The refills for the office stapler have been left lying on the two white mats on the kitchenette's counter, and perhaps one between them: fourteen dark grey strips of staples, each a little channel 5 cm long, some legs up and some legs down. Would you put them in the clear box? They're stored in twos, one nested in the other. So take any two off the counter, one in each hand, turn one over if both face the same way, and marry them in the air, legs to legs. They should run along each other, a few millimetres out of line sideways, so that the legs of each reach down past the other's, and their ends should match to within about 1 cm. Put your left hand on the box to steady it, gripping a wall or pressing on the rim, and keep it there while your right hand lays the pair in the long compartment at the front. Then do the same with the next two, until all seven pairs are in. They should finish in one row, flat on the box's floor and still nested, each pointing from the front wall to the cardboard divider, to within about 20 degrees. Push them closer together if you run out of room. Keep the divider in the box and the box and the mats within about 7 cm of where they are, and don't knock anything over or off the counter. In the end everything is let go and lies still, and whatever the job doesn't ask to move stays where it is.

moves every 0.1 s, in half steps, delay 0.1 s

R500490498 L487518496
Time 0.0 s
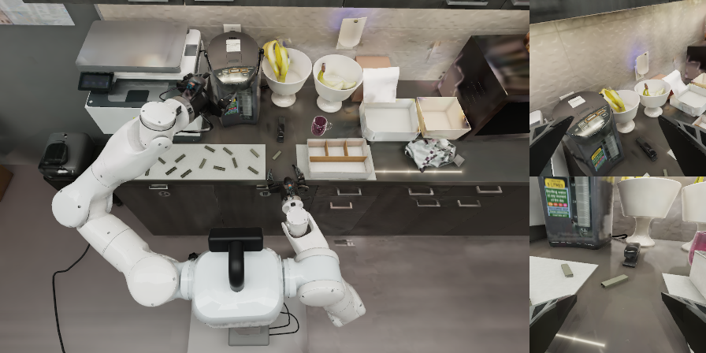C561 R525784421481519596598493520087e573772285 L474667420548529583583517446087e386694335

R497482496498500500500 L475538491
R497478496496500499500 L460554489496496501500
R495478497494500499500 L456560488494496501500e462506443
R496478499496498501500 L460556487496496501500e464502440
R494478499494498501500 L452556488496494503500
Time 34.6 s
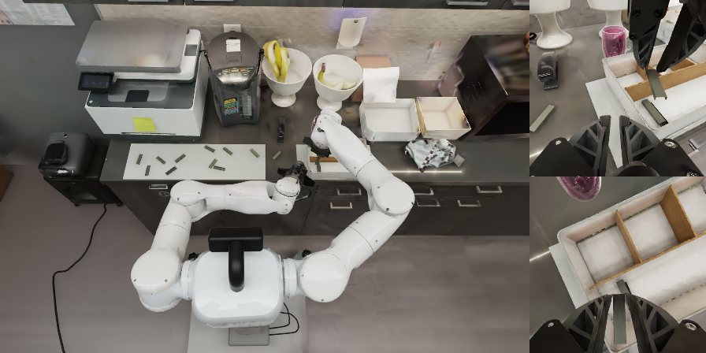C561 R565771427510597523592500460012e595698343 L545773415533553578592500461008e446734357

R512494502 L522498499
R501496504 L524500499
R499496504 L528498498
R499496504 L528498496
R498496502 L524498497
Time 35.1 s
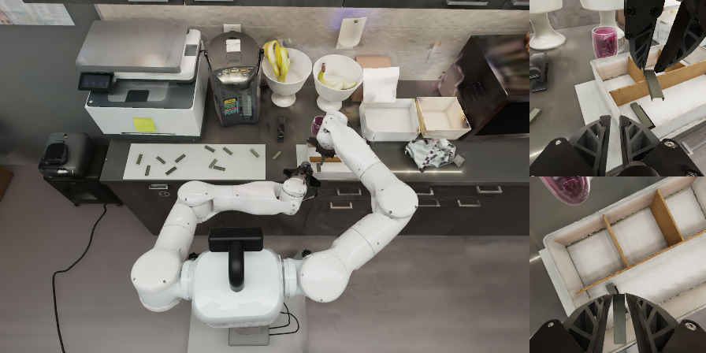C561 R568771426510597523592500460012e596699341 L551773415533553578592500461008e452734357

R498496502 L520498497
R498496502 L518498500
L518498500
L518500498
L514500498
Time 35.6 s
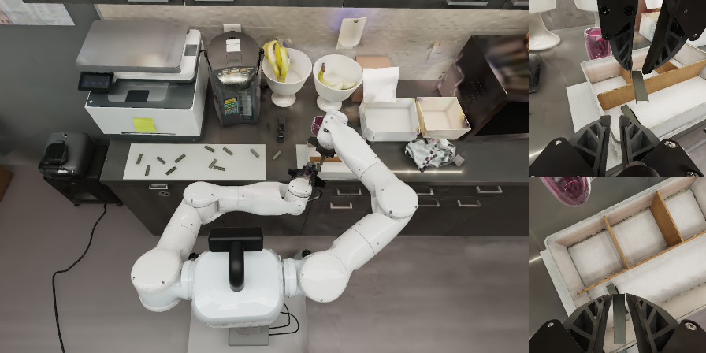C561 R568771426510597524592500460012e596698341 L555773415533553578592500461008e456733356

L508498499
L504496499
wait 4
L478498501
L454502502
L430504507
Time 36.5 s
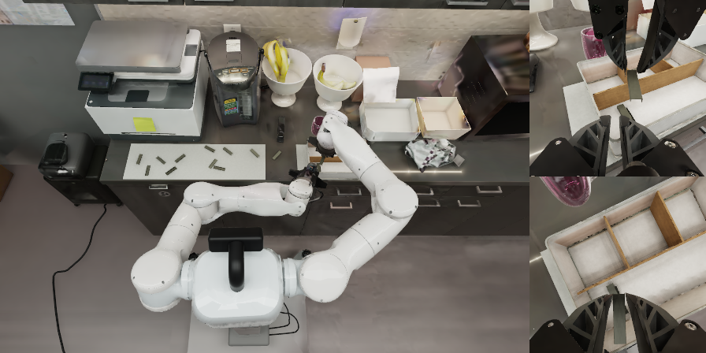C561 R568771427510597524592500460012e596698341 L554773414534553577592499460008e455734356

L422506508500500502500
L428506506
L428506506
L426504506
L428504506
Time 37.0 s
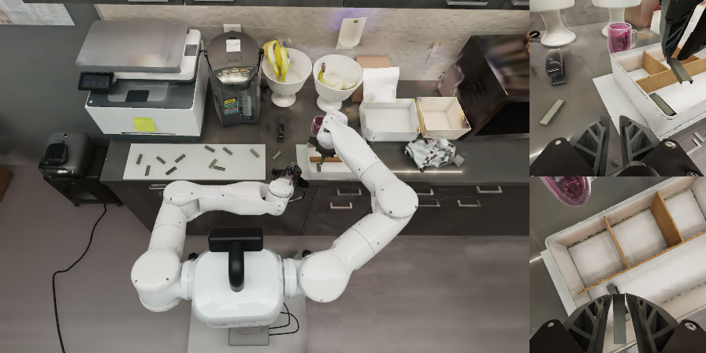C561 R568771427510597524592500460012e596698341 L538774415534553577591499460008e438734357

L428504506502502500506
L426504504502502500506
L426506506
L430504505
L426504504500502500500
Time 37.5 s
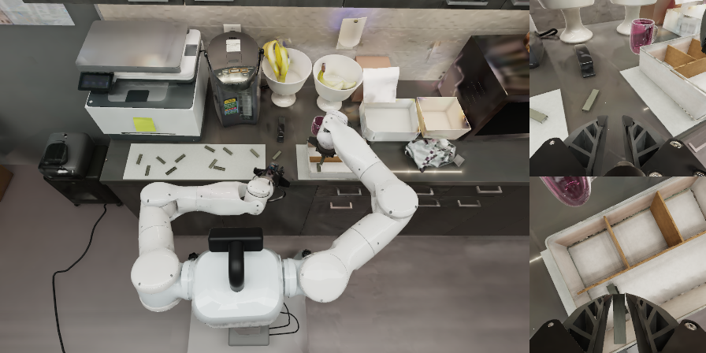C561 R568771427510597524592500460012e596698341 L521775415535553577591500459014e421733354

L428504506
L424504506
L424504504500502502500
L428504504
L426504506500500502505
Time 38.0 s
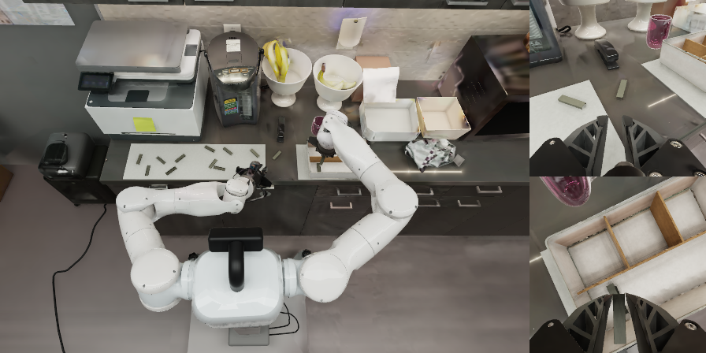C561 R568771427510597524592500460012e596698341 L504776416537553576590500456014e405730348

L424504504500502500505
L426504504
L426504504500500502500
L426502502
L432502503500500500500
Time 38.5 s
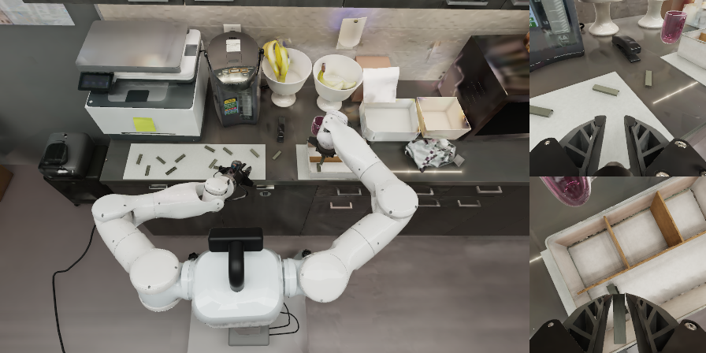C561 R568771427510597524592500460012e596698341 L488777416539553576589500454018e392726339

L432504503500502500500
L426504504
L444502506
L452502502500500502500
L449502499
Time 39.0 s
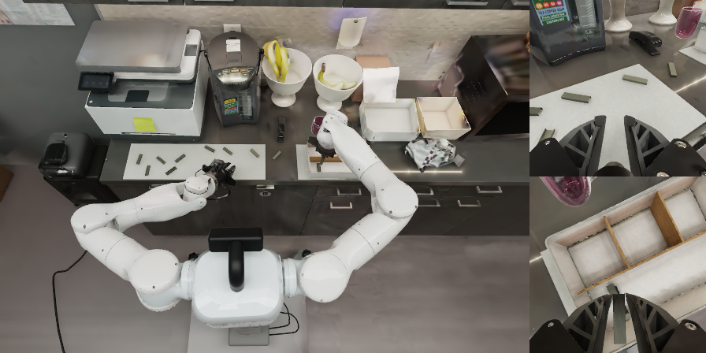C561 R568771427510597524592500460012e596698341 L473777417540553575588500453018e382722329

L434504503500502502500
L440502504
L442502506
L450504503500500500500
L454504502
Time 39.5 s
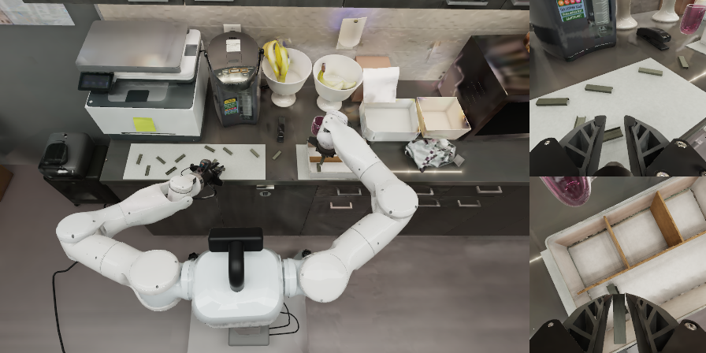C561 R568771427510597524592500460012e596698341 L461778417542553574587500450018e377719321

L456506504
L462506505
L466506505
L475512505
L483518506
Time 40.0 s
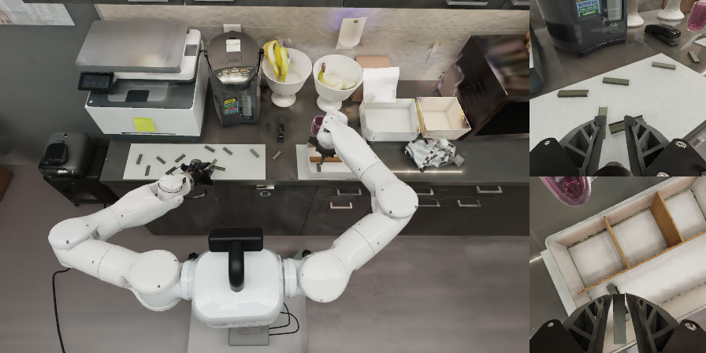C561 R568771427510597524592500460012e596698341 L452779418542552574587500450018e375717316

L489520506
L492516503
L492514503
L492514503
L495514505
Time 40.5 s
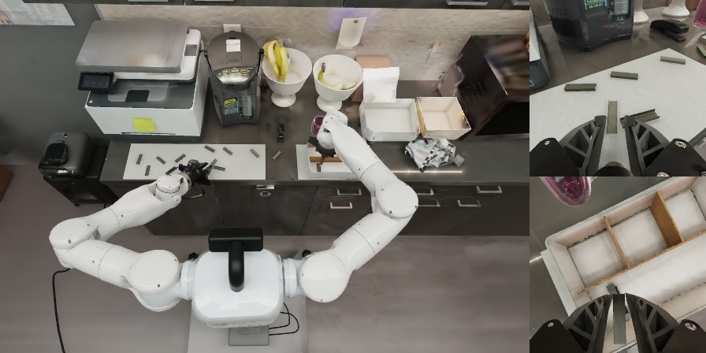C561 R568771427510597524592500460012e596698341 L449783420542552574587500451018e375718316

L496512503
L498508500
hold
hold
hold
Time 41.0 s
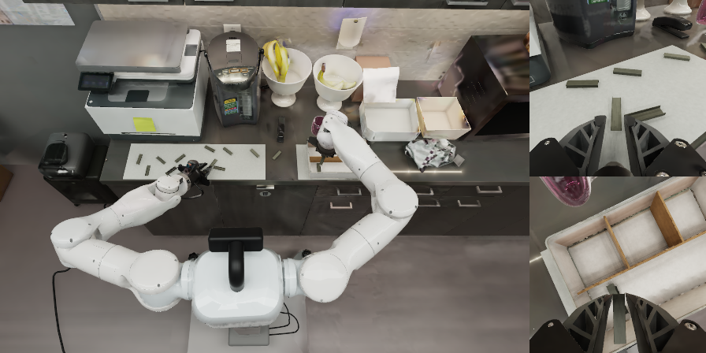C561 R568771427510597524592500460012e596698341 L448785420542553574587500451018e376718317

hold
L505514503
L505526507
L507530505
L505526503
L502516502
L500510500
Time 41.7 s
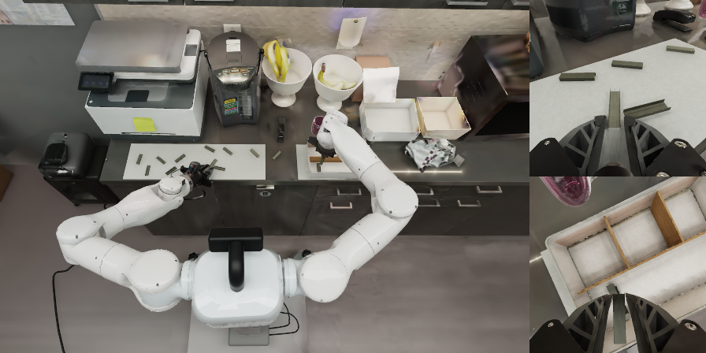C561 R568771427510597524592500460012e596698341 L450790422542552574587500450018e377720319

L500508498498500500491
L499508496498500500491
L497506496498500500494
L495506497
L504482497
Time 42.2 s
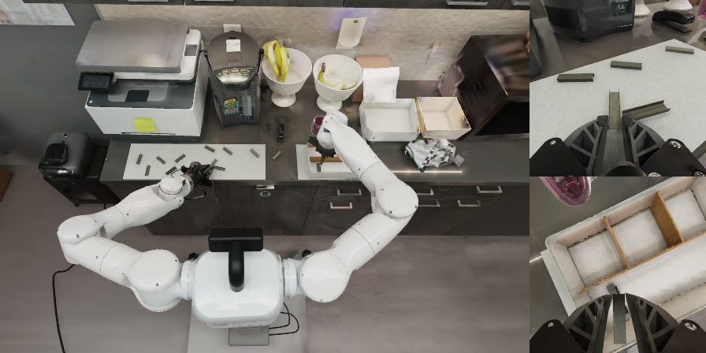C561 R568771427510597524592500460012e596698341 L450790422543552574587500450013e377721320

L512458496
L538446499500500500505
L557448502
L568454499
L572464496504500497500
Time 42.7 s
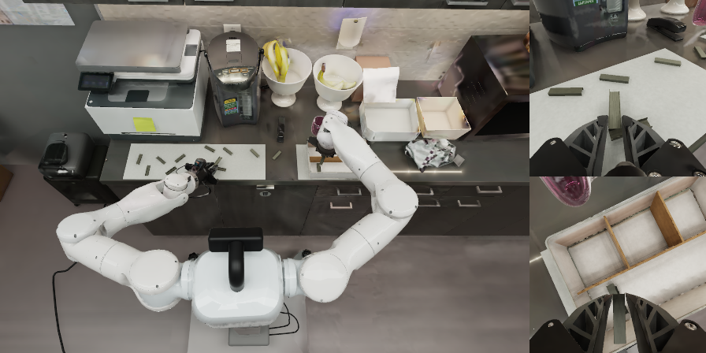C561 R568771427510597524592500460012e596698341 L457783421541554573587500451013e378720322

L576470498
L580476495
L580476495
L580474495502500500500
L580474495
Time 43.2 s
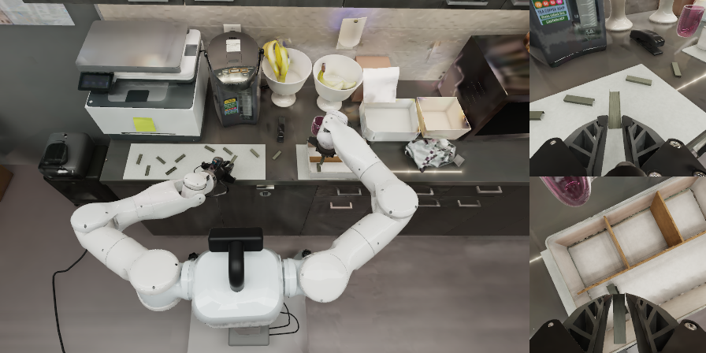C561 R568771427510597524592500460012e596698341 L474777420540554574588500452013e384722331

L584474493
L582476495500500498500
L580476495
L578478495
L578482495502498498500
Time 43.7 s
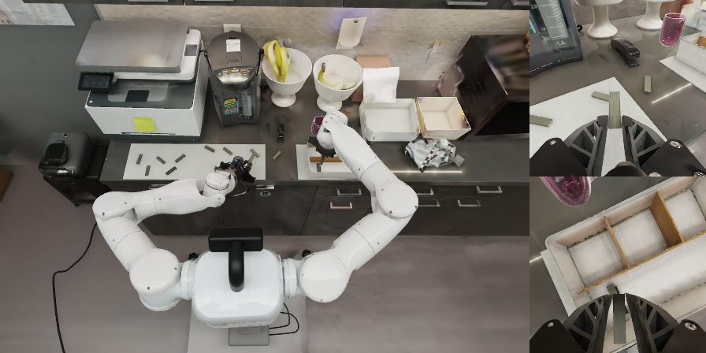C561 R568771427510597524592500460012e596698341 L493773418539554574588500453013e395725342

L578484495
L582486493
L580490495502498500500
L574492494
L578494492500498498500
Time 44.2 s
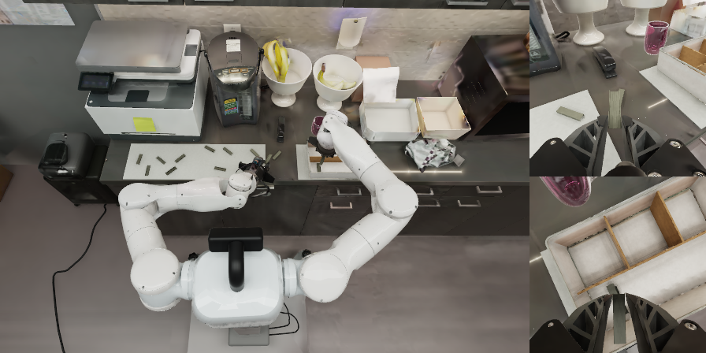C561 R568771427510597524592500460012e596698341 L510771418537553576590501456013e410729351

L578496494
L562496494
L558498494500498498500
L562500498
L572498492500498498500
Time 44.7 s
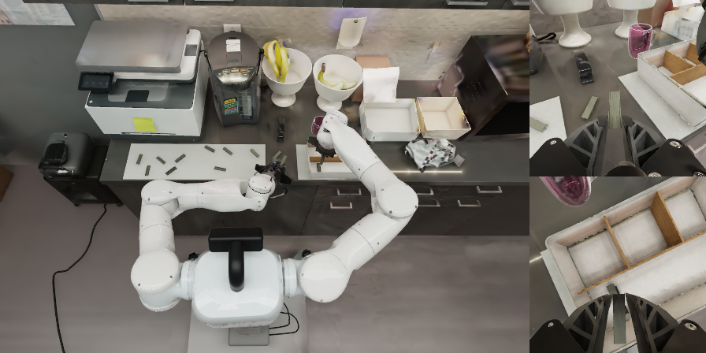C561 R568771427510597524592500460012e596698341 L528772417535553577591500458013e427732356

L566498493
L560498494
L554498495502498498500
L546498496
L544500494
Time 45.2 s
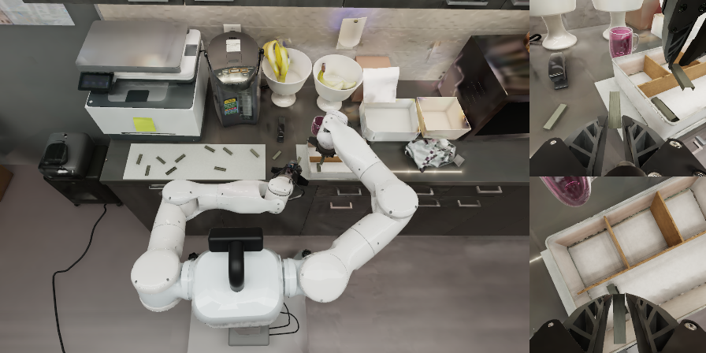C561 R568771427510597524592500460012e596698341 L540772416535553578591500460013e440733357

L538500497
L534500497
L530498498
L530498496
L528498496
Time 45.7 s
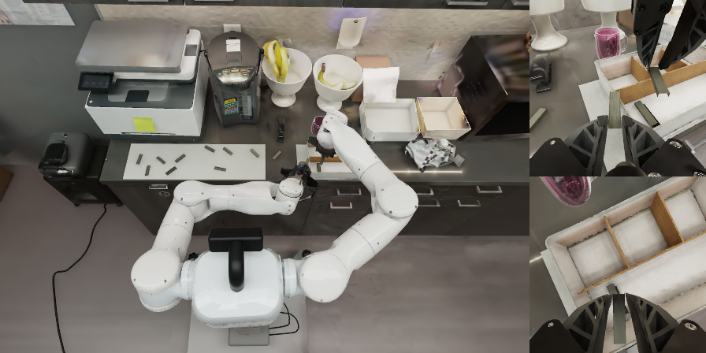C561 R568771427510597524592500460012e596698341 L548773415534553578592500460013e449734357

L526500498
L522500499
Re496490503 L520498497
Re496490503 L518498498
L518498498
